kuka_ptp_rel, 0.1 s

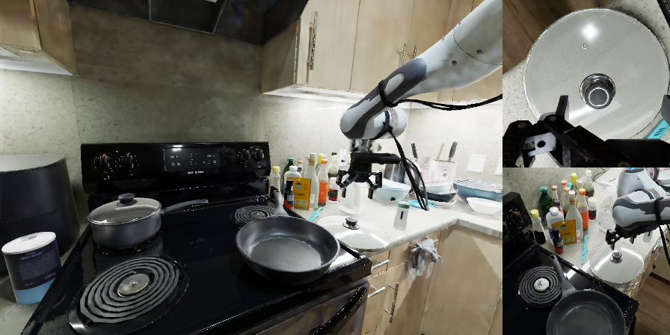R joints -10 28 -8 -95 5 122 14, 642 -191 112, -2 0 -100, 54 84 -1, 88. Camera 165 467 365, 89 -42 -20, -42 -91 2

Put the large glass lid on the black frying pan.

PTP_REL {A1 -0.10, A2 0.50, A3 -0.02, A4 0.55, A5 0.06, A6 0.00, A7 0.19}
